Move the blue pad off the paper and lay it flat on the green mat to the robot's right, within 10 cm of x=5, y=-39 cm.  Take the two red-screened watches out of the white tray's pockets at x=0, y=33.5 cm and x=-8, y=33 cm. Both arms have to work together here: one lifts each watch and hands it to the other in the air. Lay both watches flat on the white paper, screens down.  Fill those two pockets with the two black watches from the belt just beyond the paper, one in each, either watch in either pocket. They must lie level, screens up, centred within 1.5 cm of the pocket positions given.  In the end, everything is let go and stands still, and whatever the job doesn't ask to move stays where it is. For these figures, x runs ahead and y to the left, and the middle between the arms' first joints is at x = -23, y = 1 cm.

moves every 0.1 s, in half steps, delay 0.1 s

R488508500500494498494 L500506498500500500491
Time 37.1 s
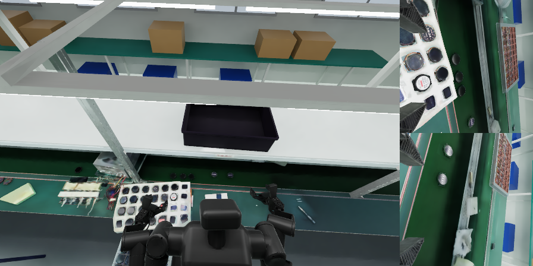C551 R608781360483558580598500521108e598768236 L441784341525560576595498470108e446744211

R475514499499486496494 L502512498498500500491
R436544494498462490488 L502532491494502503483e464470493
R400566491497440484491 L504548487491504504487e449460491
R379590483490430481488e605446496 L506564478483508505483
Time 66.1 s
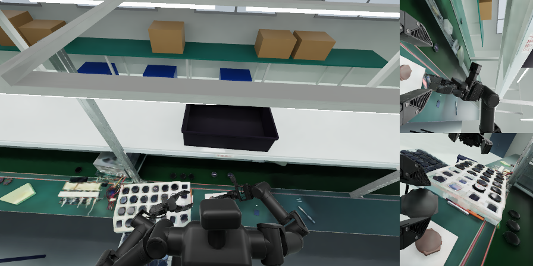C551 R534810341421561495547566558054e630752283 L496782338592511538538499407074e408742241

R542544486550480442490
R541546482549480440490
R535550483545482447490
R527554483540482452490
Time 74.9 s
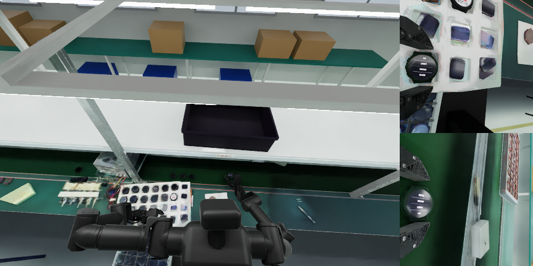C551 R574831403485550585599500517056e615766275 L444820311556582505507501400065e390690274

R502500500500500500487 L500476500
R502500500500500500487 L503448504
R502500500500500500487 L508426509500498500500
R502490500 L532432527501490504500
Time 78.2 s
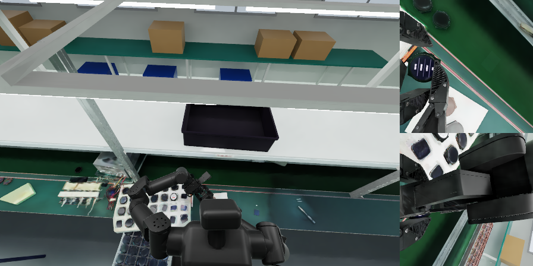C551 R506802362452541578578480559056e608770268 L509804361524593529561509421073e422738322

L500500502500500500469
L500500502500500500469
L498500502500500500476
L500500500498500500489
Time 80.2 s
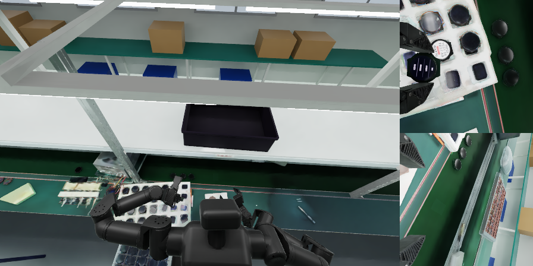C551 R562791356468549581591493540106e643733251 L460807341505597524598499482054e392714288

R649472512488518500500e526384456 L384546449486454503490
R648474508484518503500e483456381 L412554458490466502490
R677466511485526505500e463484350 L450550475494482503490
R698458515486528503500e459484371 L477542486496494503490
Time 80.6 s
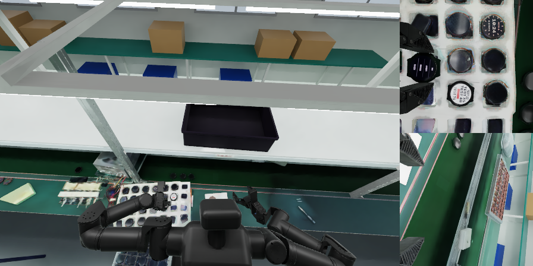C551 R585787359474554580595499532107e647718245 L442816333498598518600501507054e389705278

R663464511490524500500e470486420 L497522496
R606472512496516499500 L500508498
R542488504498506500500
R517496503
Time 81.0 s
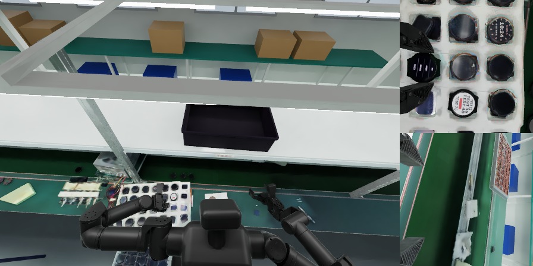C551 R608781361482558580598501521107e643716232 L442818332498598517600500507054e390706278

R502502498
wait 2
L498508500
L496514501
L498516498
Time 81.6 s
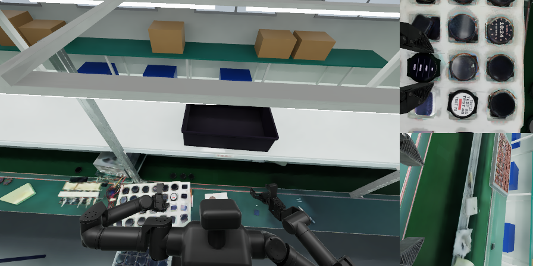C551 R608781360483558580598501521107e643716231 L441820333498598517600501507054e390706279

L498516498
L500510498
hold
L500500500500500500514
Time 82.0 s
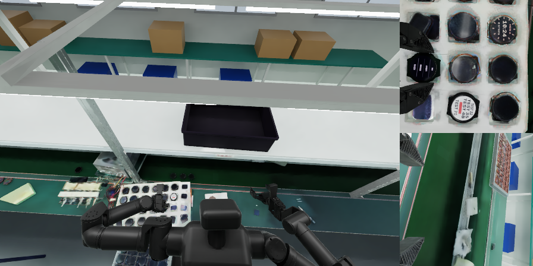C551 R608781360483558580598501521107e643716231 L441822332498599517600501508054e390707279

L500498500500500500513
L500498500500500500511
hold
L500488500
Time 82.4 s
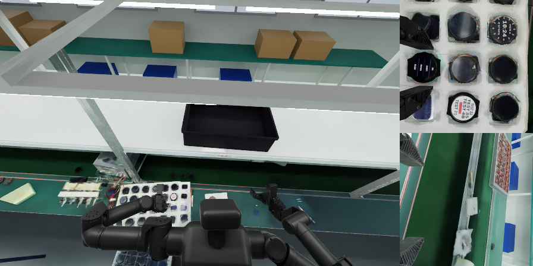C551 R608781360483558580598501521107e643716231 L441822332498599517600501508065e390707279

L500476500
L499442504502500500518
L499414504502500500518
L497410507502500502522
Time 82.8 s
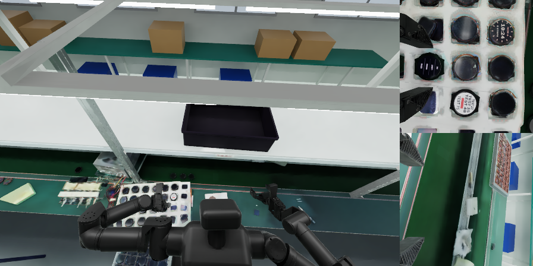C551 R608781360483558580598501521107e643716231 L441812332499599516600500508078e389702276

L499420506502502502514
L499452506502502500508
L497478507
L498494502
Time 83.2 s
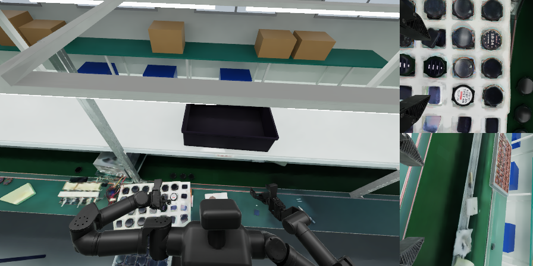C551 R608781360483558580598501521107e643716231 L441802332499599517600500507091e389696273

hold
hold
hold
hold
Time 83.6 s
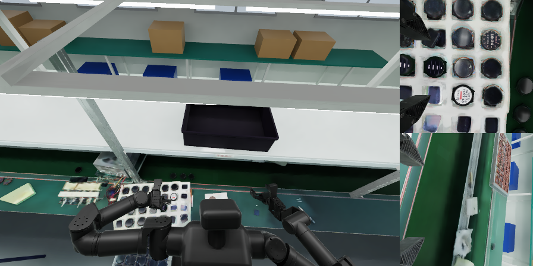C551 R608781360483558580598501521107e643716231 L441802332499599517600500507091e389696273

hold
hold
hold
hold
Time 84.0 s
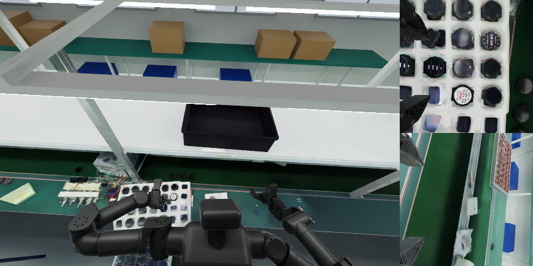C551 R608781360483558580598501521107e643716231 L441802332499599517600500507091e389696273

hold
hold
hold
hold
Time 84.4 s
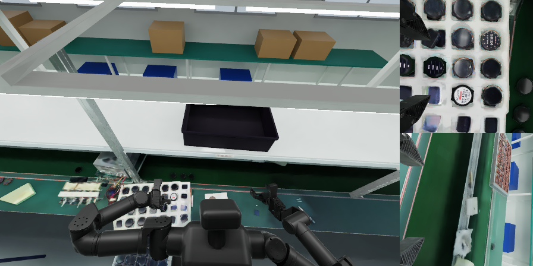C551 R608781360483558580598501521107e643716231 L441802332499599517600500507091e389695273

done
